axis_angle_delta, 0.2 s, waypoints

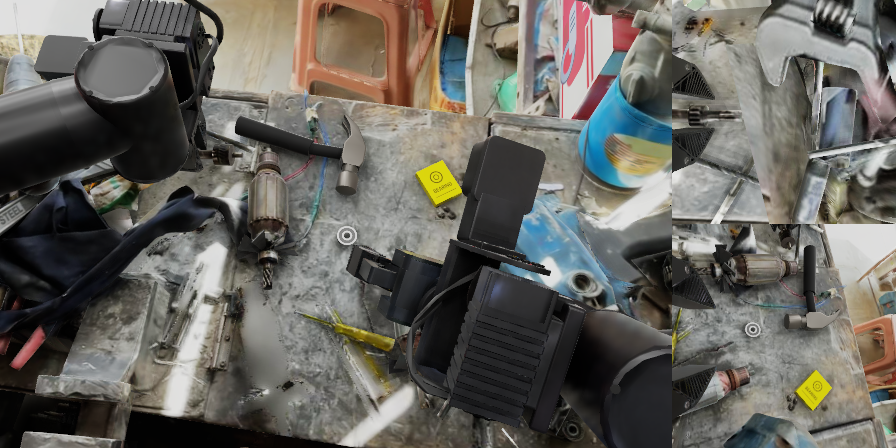R 343 -10 149, 41 26 -87, -1 -96 -30, 51. L 491 269 31, 0 5 -100, 100 9 0, 25. Camera 155 12 725, 36 7 -93, 18 -98 0

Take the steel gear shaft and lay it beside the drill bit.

right gripper: 5.2
left position: 0.0 0.1 -0.8; rotation: -0.01 0.05 1.00 0.4; gripper: 0.1
